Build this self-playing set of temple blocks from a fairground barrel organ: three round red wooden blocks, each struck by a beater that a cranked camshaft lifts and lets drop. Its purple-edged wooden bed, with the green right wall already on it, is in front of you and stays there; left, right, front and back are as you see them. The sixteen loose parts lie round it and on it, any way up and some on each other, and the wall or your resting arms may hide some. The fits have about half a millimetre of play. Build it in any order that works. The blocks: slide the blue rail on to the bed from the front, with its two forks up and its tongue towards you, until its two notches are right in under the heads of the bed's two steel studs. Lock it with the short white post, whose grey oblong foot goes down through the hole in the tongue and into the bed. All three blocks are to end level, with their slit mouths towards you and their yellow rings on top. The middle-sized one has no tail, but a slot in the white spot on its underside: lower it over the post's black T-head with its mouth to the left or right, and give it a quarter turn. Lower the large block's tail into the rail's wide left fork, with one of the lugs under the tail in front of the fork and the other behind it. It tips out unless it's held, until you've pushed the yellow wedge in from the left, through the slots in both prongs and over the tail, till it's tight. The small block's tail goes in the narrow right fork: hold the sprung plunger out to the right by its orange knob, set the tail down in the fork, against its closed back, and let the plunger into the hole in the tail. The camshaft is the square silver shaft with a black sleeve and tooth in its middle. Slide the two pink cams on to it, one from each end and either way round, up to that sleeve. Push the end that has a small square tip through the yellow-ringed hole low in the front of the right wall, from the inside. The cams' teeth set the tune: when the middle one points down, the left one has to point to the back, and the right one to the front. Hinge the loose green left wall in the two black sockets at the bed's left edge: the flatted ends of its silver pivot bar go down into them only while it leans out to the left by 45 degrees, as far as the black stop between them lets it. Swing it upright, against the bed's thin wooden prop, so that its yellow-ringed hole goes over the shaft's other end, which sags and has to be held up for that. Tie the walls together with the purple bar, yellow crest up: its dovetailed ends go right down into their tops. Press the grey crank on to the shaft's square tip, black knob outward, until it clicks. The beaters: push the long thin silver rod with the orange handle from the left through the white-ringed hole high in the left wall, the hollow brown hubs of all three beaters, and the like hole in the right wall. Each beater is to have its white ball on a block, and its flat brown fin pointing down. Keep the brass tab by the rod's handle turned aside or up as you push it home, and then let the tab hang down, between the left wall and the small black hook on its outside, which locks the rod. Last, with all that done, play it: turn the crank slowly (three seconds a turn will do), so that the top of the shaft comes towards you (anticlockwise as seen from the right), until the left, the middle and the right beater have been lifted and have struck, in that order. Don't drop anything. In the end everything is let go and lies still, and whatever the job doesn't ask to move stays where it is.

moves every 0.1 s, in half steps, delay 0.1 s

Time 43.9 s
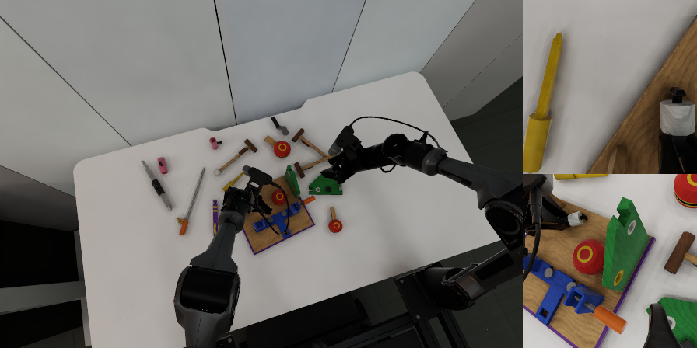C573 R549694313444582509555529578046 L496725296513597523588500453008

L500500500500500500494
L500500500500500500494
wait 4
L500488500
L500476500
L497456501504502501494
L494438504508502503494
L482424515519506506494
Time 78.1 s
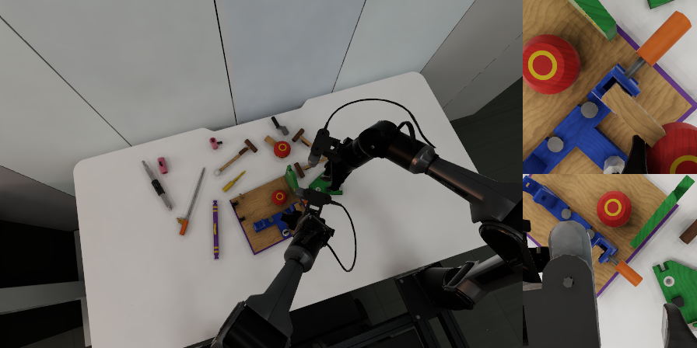C573 R545682305474596498541513590030 L535712276509597524595499470041

R491522489473544510500
R491522489472544507500
R491522490472544507500
R491522490472546507500
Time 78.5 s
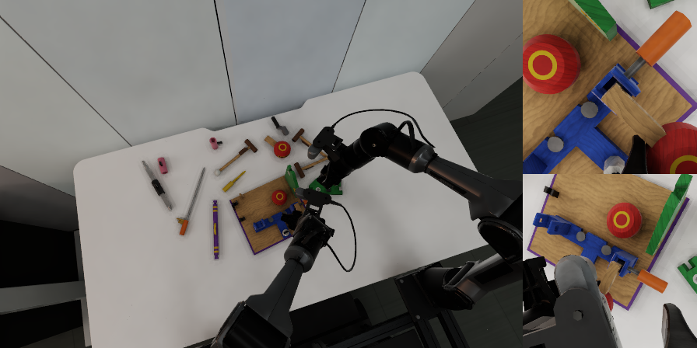C573 R543684303468594491561528575030 L535712276509597523595499470041

R492522491472544507500
R492520493471544505500
R494520494471544505500
R494520494471544505500
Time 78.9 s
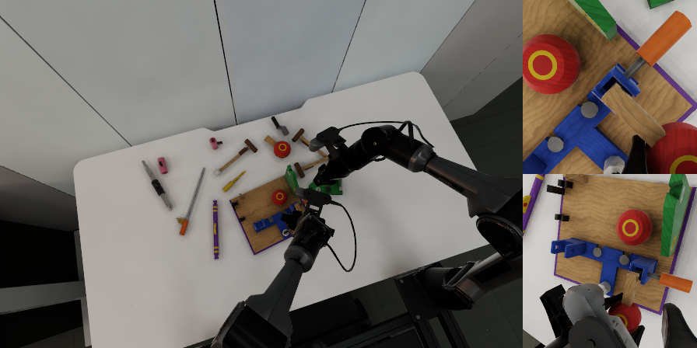C573 R542685301461591486575540553030 L535712276509597523595499470041

R494522494469544504500
R494522494470544502500
R496522494470544502500
R496524494468542502500
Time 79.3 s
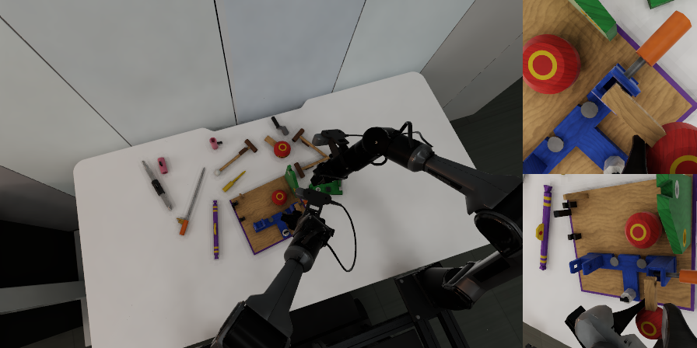C573 R540686300455587482583548527030 L535712276509597523595499470041

R497526497468542502500
R498528495468542500500
R499530496466542499500
R499530496466542499500
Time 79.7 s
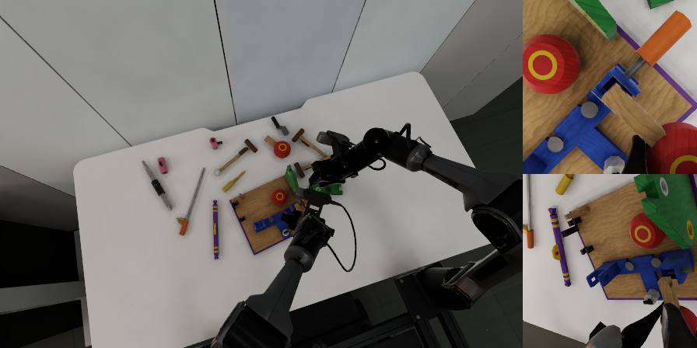C573 R539689300449584479586552499030 L535712276509597523595499470041

R500534494465542499500
R503538492465540497500
R503542492464540494500
R505544491462538493500
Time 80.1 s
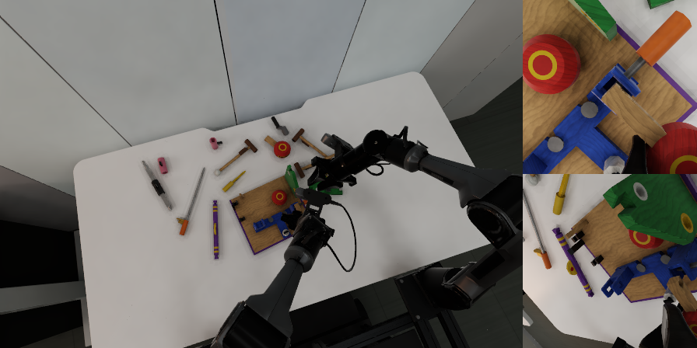C573 R539692299445580476582549471030 L535712276509597523595499470041

R506546489462538493500
R506548487462538493500
R506548487463538492500
R508548488463538492500
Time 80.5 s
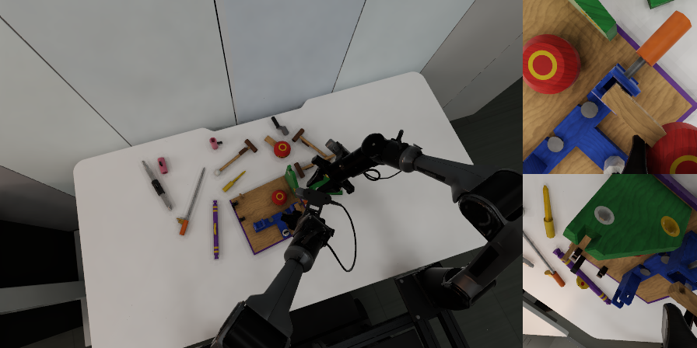C573 R539698298441576473575539446030 L535712276509597523595499470041

R508548488461538491500
R511548487461538489500
R510536491473526491500
R510532489475524492500
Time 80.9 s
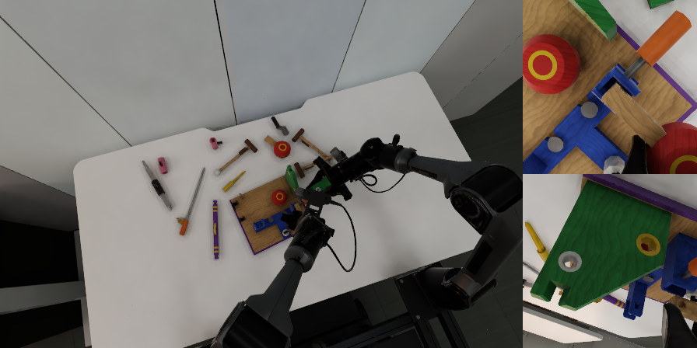C573 R540704297439573470564524427030 L535712276509597523595499470041

R510532491477524492500
R510534489475524494500
R508528490481518494500
R508526488483516494500
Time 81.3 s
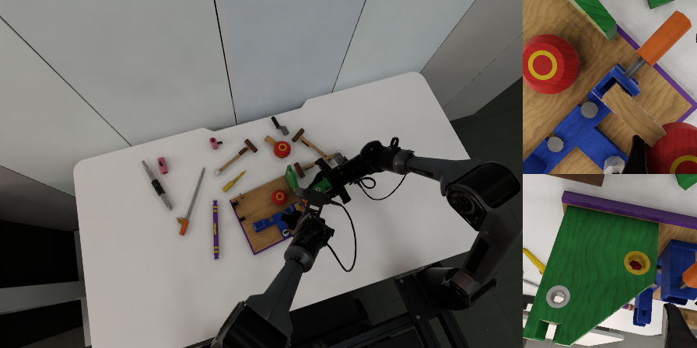C573 R540707296437571470555514418030 L535712276509597523595499470041

R508526488483516494500
R510530489479518493500
R510530489479518493500
R510524489484514492500
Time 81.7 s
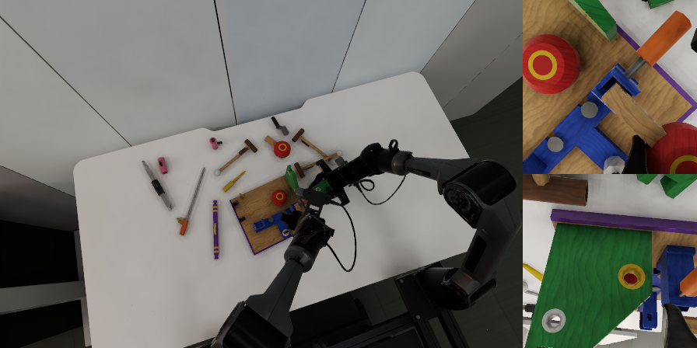C573 R540709296436570470549507413030 L535712276509597523595499470041

R510518491489508494500
R508516490493504496500
R508514490495504496500
R508514490495502496500
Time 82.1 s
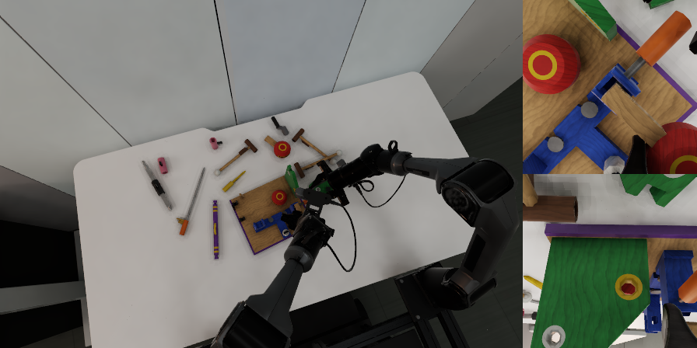C573 R541710296435570469545502411030 L535712276509597523595499470041

R507514492495502496500
R504510493
R504506495
R503504497
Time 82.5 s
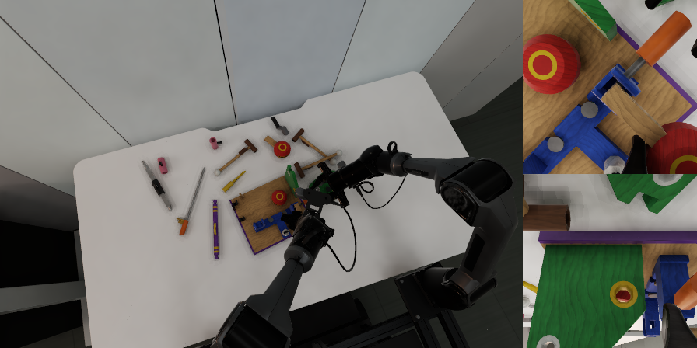C573 R541711295436570469544501410030 L535712276509597523595499470041

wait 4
R496504499
R493508496
R489512494
R487512495
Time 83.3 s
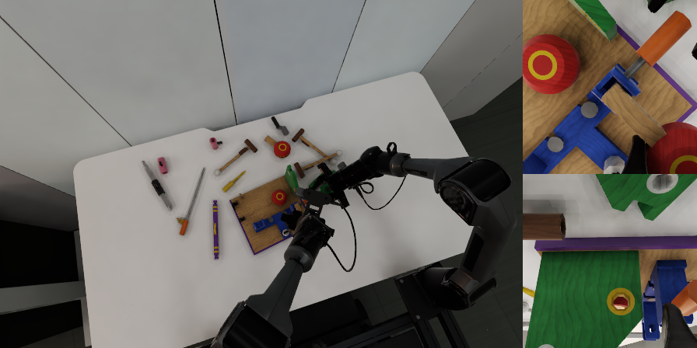C573 R542713294436570469543499410030 L535712276509597523595499470041

R485512495
R484512492
R485506495
R485506495
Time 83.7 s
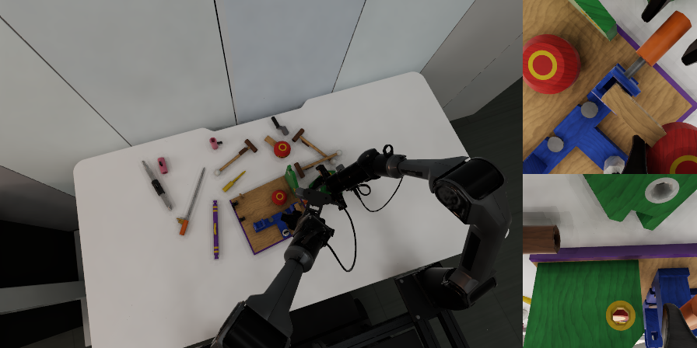C573 R541715294436570469542498409030 L535712276509597523595499470041

R484506497502498501500
R483508494
R484504497
R485502499
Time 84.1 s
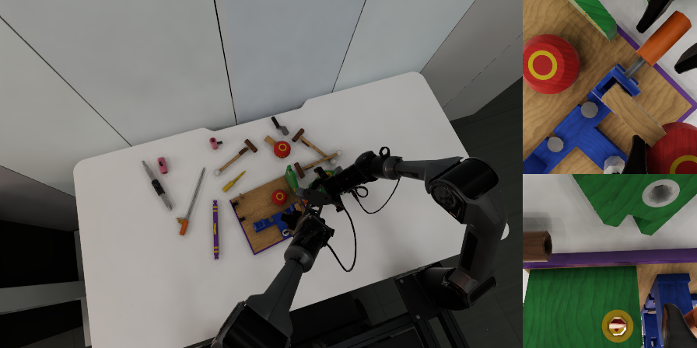C573 R540717292437571468542497409030 L535712276509597523595499470041

R485500501
R487500502
R487496502
R488496504503498503470
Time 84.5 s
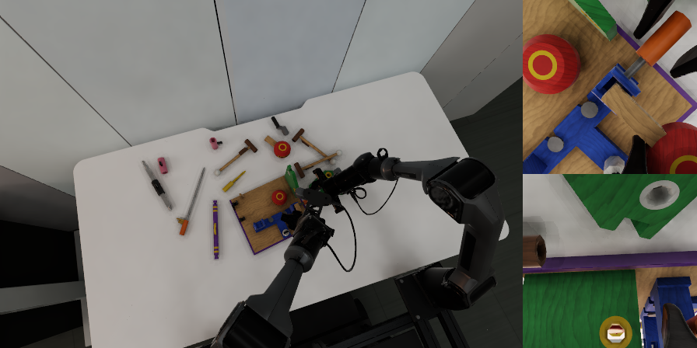C573 R539718292437571468542497409030 L535712276509597523595499470041

R488494504503498503470
R490494503503498503485
R491496501503498503487
R491496501503498503487
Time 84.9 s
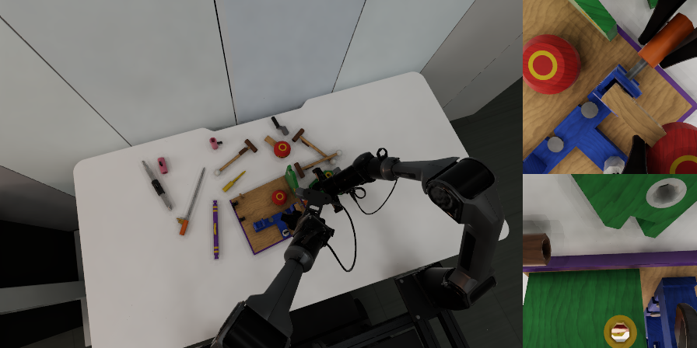C573 R539718292437571469542497409015 L535712276509597523595499470041

R492496499503498503487
R494496500
R494496500
R494496500
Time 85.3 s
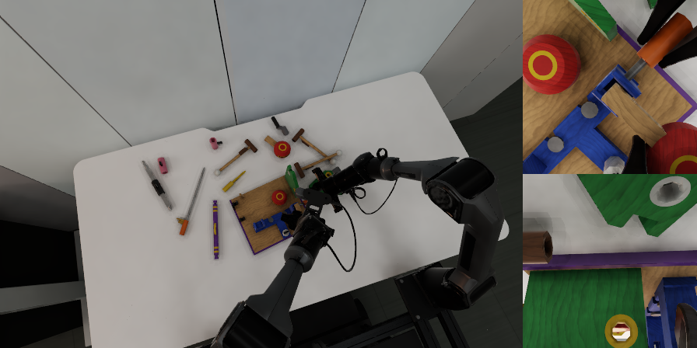C573 R538718293436571469542498409014 L535712276509597523595499470041

R494496498
R496496499
R496496499
R496496499
R500500500
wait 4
